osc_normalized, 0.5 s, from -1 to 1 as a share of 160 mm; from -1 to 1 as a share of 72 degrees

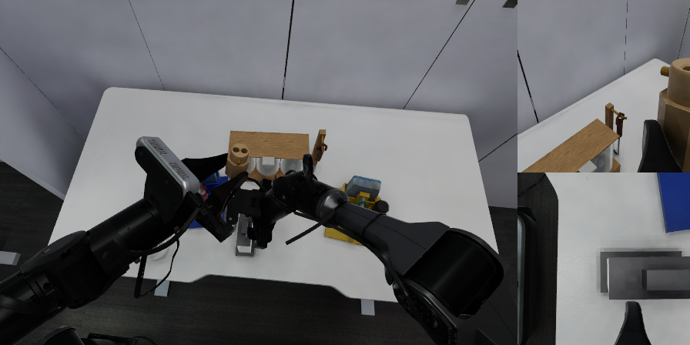R 288 59 156, 0 35 -94, 100 1 0, 56. L 275 80 447, 72 -64 -28, -66 -75 1, 30. Camera 83 24 858, 42 4 -91, 9 -100 0

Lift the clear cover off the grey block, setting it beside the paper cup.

[0.000, 0.000, 0.000, 0.000, 0.000, 0.000, -0.12, -0.276, -0.116, 0.339, -0.255, 0.044, -0.131, 1.00]
